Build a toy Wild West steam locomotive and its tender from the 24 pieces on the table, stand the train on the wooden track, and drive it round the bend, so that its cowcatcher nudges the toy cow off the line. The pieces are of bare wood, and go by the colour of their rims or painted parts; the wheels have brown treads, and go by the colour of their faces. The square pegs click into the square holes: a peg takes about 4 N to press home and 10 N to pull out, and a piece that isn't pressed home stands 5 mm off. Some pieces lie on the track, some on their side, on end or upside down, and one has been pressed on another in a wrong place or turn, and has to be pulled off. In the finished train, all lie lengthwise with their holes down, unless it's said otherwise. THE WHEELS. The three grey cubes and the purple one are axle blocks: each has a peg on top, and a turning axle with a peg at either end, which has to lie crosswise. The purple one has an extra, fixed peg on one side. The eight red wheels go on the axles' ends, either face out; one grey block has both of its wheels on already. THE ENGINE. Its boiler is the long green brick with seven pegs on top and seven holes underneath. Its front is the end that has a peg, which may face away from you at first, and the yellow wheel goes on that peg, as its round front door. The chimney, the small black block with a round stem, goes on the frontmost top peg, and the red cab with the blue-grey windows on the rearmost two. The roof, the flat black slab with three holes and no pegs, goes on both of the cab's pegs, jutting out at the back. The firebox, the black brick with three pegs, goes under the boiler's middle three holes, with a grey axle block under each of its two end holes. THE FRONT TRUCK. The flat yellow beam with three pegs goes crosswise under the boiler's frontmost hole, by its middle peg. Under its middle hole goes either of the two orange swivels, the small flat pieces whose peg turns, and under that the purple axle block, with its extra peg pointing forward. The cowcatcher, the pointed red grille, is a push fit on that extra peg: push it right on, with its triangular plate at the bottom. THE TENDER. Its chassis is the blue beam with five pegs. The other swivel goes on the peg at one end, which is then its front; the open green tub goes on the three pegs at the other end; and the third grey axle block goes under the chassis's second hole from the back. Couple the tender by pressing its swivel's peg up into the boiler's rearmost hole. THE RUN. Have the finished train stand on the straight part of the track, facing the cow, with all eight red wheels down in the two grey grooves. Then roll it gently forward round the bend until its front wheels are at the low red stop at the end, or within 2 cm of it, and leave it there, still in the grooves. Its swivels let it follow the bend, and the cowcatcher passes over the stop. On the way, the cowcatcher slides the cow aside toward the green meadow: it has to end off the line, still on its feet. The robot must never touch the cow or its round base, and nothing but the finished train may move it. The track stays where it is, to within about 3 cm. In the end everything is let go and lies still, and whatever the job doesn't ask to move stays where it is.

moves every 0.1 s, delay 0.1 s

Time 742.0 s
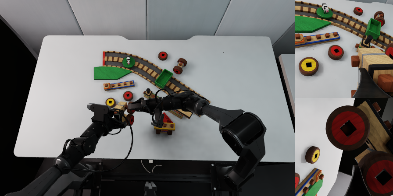C568 R485696317407536501465408485051 L475695312533560573594472480031

R498500500499501501490
R498500500
R498501500
R498502501
R499502501
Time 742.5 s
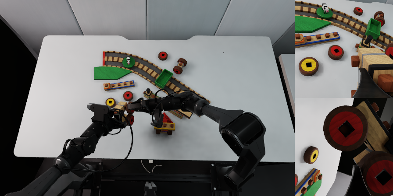C568 R485696317406535501465407485051 L475695312533560573594472480031

R498502501
R498503501
R498503501
R498503502
R497503502
R496504502
R497503501
R498503501
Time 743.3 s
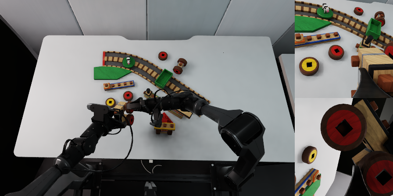C568 R484695318406534501466407485051 L474695312533560573594472480031

R499503501
R499503500
R499503500
R499503500
R499502500
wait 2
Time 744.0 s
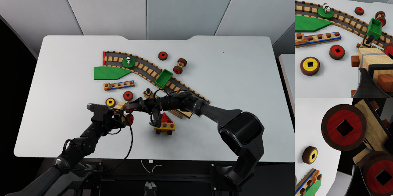C568 R484696318406534501466407486051 L474695312533560573594473481031

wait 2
R502503499
R503506498
R503507497
R504507497
R503507497
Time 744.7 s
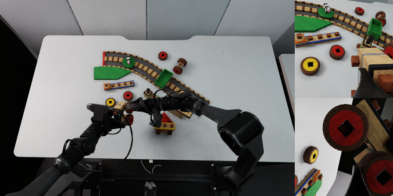C568 R484697318406534502466407486051 L474695312533560573594473481031

R503506497
R502501501
R502497505
R501495504
R500493503
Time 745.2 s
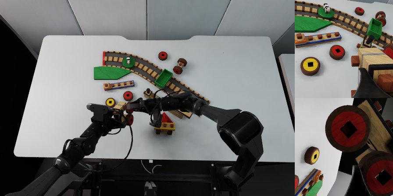C568 R484697318406535502465407486051 L474695312532560573594473481031

R500495499
R500497496
R501500494
R501502492
R502504494
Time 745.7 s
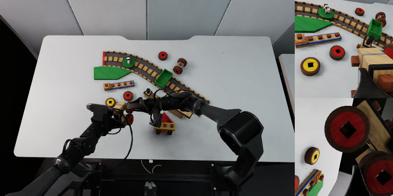C568 R484697318406535502465407488051 L474695312532560573594472481031

R502506497
R501500501
R500494505
R499497502
R498500499
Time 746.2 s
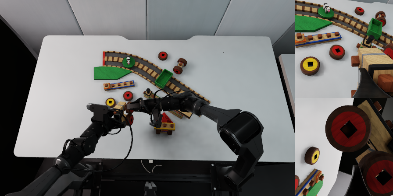C568 R484697318406535501465407487051 L474695312532560573594472481031

R499500498
R499500499
hold
hold
hold
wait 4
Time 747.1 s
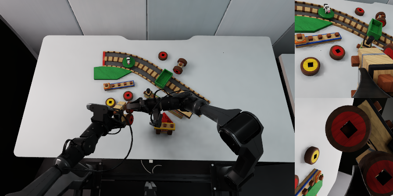C568 R484697318406535502465407486051 L474695312532560573594472481031

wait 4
R505498497
R511495496501498500490
R520493494
R527490493
R529489493500499501490 L497501502
R528488495 L496502501
R522490496500500501490 L496502501
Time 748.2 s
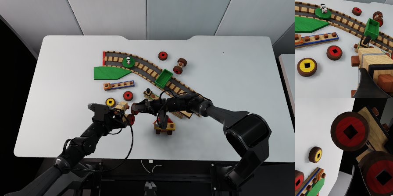C568 R490696316407536501465407486051 L475694312534560572594472479031

R517491496 L496502501
R511493496 L497502500
R508494497 L498502500
R506494497 L498502500
R506494497 L498502500
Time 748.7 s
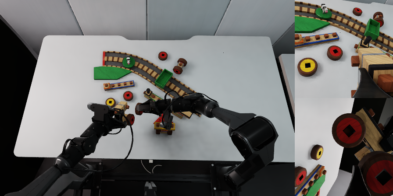C568 R494694315407536502465407487051 L475694312534560573594472480031

R506494497 L499502500
R506495497
R504496498
R502498499
hold
hold
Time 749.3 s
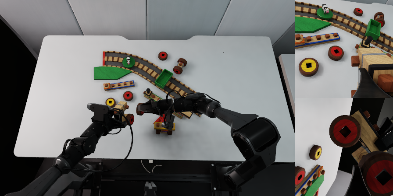C568 R495693315406535501465407486051 L475695312533560573594472480031

hold
R503501500501500499490
R507501500502500498490
R504502500511498496490
R499504501519495495490
R487507505531492492490
R478509508540490490490
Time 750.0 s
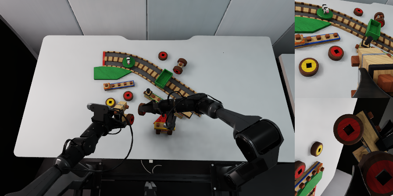C568 R496694314408539503462412471051 L475695312533560573594472480031

R473506509540490491490
R473504508535490492490
R479505506521494495490
R486506505511497497490
R492506504504500498490
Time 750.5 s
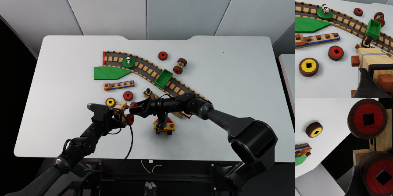C568 R488694315411545508461435435051 L475695312533560573594472480031

R495505505
R496504505
R496503505
R496503504
R497503504
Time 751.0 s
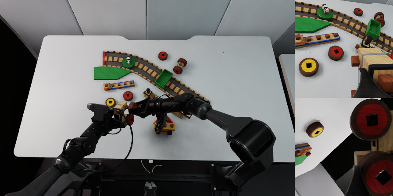C568 R487694316412546509460436434051 L475695312533560573594472480031

R498503503
R498502502
R499500501
hold
hold
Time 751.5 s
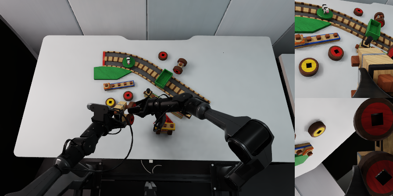C568 R486695316412547510459437434051 L475695312533560573594472480031

hold
R499500500499499501490
R497500500
R497501500
R497501500
R497500499
R497500499
R498499498
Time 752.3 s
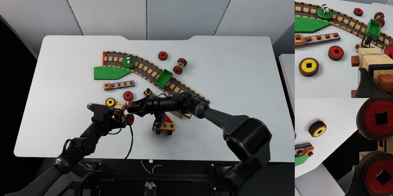C568 R485696317412547510459437434051 L475695312533560573594472480031

R498499498
R498499498
R498499498
R498500498
R498500499
R498500500
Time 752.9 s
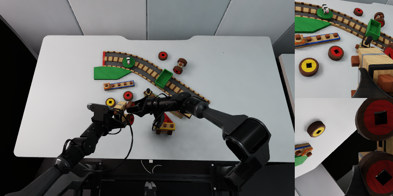C568 R484696317412546509460436434051 L475695312533560573594472480031

R498500500
R497500500
R497500501
R498500501
hold
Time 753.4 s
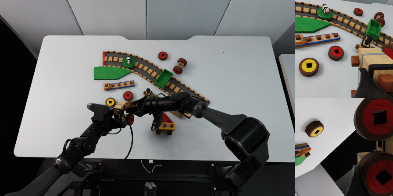C568 R483696317412546508461436434051 L475695312533560573594472480031

hold
hold
R500500501501501499490
R500500500503500499490
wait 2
R498500501
R496501502
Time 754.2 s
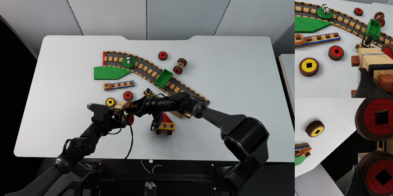C568 R483696317412546509460437433051 L475695312533560573594472480031

R494501501 L502498499500501500490
R492501501 L505496499500502499490
R492501500500500501490 L507494498501503499490
R492500499 L510493497500503498490
R494500499 L510493497500503498490
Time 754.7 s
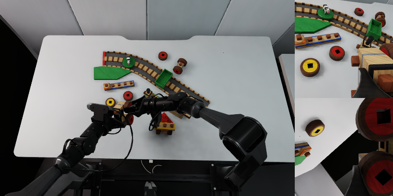C568 R481697318412547509460437433051 L474695312533560573594473480031

R495499499 L509493498500503498490
R498499499 L505496499500502498490
R501499500501500500490 L501498499500500499490
R501499501 L501499500
L500499500
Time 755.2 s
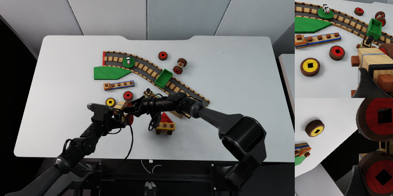C568 R481697318412546509460438433051 L474695312532560573594473480031

L501499500
L501499499
hold
hold
hold
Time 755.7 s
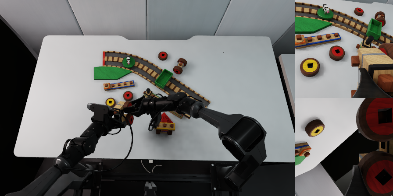C568 R481697318412546509460438433051 L474695312533560573594473480031

hold
hold
R500499500500500500514 L500500500499499500490
R499499500500500500511 L500501500
R499499500500500500507
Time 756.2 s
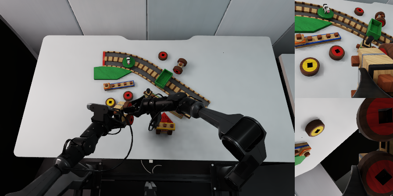C568 R481697318412546510460438433062 L474695312533560573594472481031

hold
R500500499
L501500500
R504499499499500500500 L500500500500501502490
R507498500498500499500 L499499500
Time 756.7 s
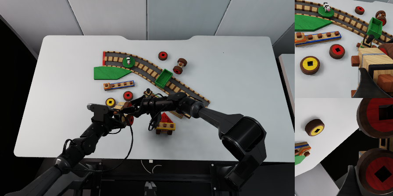C568 R481696318412546510460438432062 L474696312532561572594473481031

R515494506495505500500 L495497500501501503490
R521491511493509500500 L493495500501500503490
R511494529483522502500 L489491501501500503490
R498499544474534504500 L486488501501499503490
R492503553468541506505 L483486500501499504490
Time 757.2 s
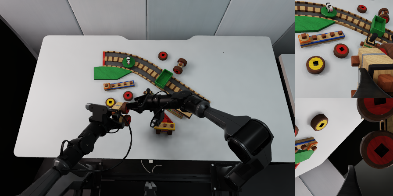C568 R485692325414546521450429450062 L471695312530562573595477480031

R490507555465544508505 L481486499502498505490
R492512548463543510500 L478486498501499507490
R494516544462543511500 L476487498500498508490
R497519538462542513500 L475488497498499509490
R499521533462542514500 L474489495497499509490
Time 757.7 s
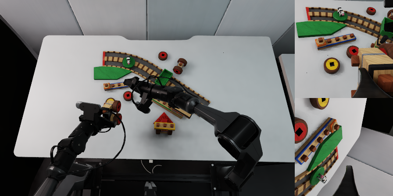C568 R482695345428550547454414521066 L461691312522564573598485484031

R500524526462542515500 L475490493496500509490
R500526521462542515500 L476491492496500509490
R501529514463541515500 L478491490495501508490
R501532508463541515500 L478490489495501507490
R501534501463541515500 L480491488494502506490
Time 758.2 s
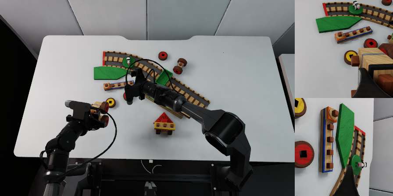C568 R482702353445561557497430571066 L451689309513571570599497485031

R501536496463541515500 L481492488493502505490
R500537489463542515500 L484493488493503504490
R500538484464542514500 L485494489493503503490
R498539476464542513500 L488494490493502501490
R497539472464542511500 L489496492492502499490
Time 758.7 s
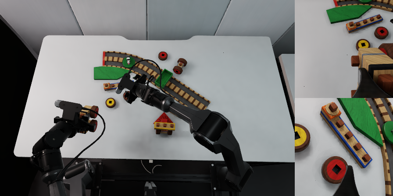C568 R482716349463579549561481577066 L442686305507578562599504484031

R495535477472532508500 L491497494493501498490
R494532484480522505500 L492498495495501499490
R496524494490512502500 L495498497497500499490
R498518501496506500500 L497499498
R500511502 L499499498
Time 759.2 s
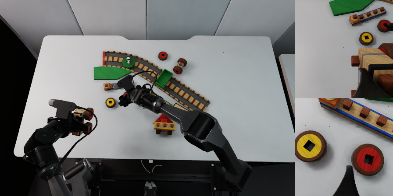C568 R479725343470587539583504556066 L438685303506581558599503485031

R500507501 L500500499
R501506501
R501505501
R501506500
R501506501
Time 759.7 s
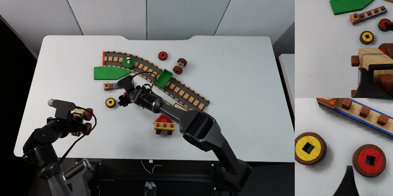C568 R479726343470587539584505555066 L438685303507582557599503484031

R501505500
R501503500
hold
hold
hold
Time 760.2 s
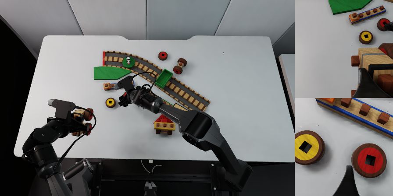C568 R479728343471587539584504555066 L438684303507582557599502484031

R498504501500499501500
R496508503
R494513506
R493515508
R492514508
R493513508
R495509508
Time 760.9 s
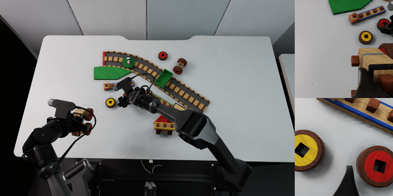C568 R477735344471588538583504555066 L438684303507582557599502484031

R496505507
R497502506
R497500505
R498499504500500501470
R498499504500500501470
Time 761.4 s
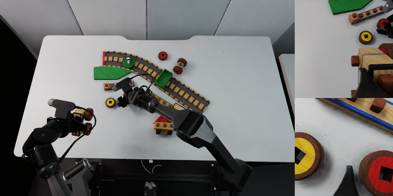C568 R476737346471588538583504555053 L438684303507582557599502484031

R499498503500500501484
R501499502500500501486
R501499502500500501486
R501499502500500501486
R501499502
R501499502
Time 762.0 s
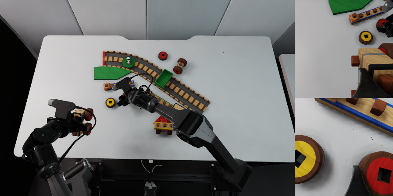C568 R476737346470587538583504555051 L438684303507582557599502484031

hold
hold
hold
R501497499499500499490 L497503498498501504490
R503496498 L494507497497501508490
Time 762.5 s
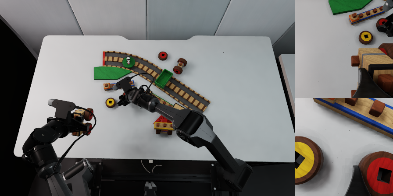C568 R476737347469587538583505556051 L438685303507582557599502484031

R502484498497503500490 L487516493494507518490
R502473497496505502490 L481523491492513528490
R508472493488517508490 L476527494491522537490
R514475490481528513490 L473527499491529543490
R520482486475536516490 L477520512494535545490
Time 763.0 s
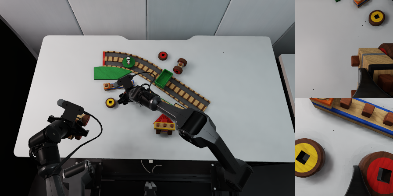C568 R478731345469589534588512547051 L433692300491586550589530465031

R523488482472538515490 L482514522497538545490
R521489480471539515490 L496508532501542541490
R519487479471539514490 L507504538503545538490
R517485478471539514490 L523503540505548535490
R515485478471538513490 L535503540506551532490
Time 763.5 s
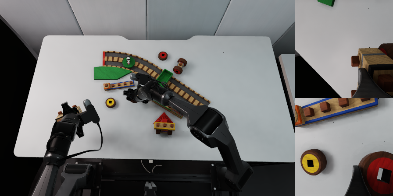C568 R487724337463591518589541480051 L429699310474575561520566428031

R514484478470538513490 L550506535506553528490
R513483477470538513490 L561509530505555526490
R512481477469538512490 L572516520504556523490
R510480477469538512490 L578520511503557521490
R508479478468537512490 L579527498500556519490
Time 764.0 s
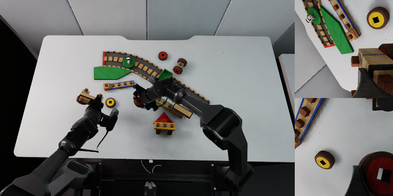C568 R492717329452587506553535423051 L450704322502566575446564445031

R507478479468537512490 L577532488498554518490
R500485482475527508490 L559529483497543514490
R493492484482518505490 L543524482498533511490
R490498488490508503490 L525515485499521507490
R491501490495503501490 L515510488499513505490
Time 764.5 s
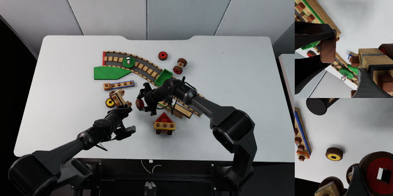C568 R493712326443582502518515403051 L471713319527571565417551479031

R493501491497500500490 L507506492499508503490
R495501493 L503505494499505502490
R497501495 L502503495500504501490
R497501495 L502503495500503501490
R497501495 L502503495
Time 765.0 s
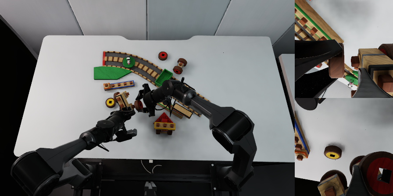C568 R491712324442582501516513402051 L473714318529572563414549484031

R497501496 L502503495500503501490
R498501497 L501502496
R498501498 L500502497
R499501498
hold
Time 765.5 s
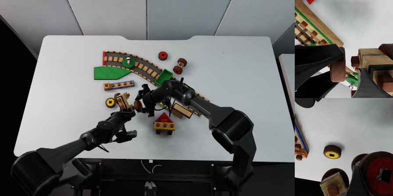C568 R491712324442582501516512402051 L473715317530572562413548486031

hold
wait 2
R500502500
R499503499500499501490
R499503499
R499503499
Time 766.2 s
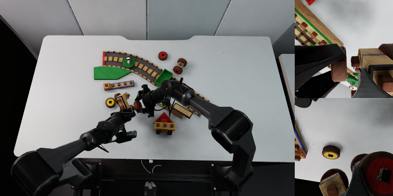C568 R490712323442581500517512402051 L473715317530572562413548486031

R500503499
R500503500
R501503499
R501503499
R501502499
R501502499
hold
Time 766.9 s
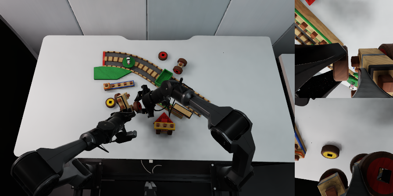C568 R490713323442581499517511402051 L473715317530572562413548486031

hold
hold
hold
hold
hold
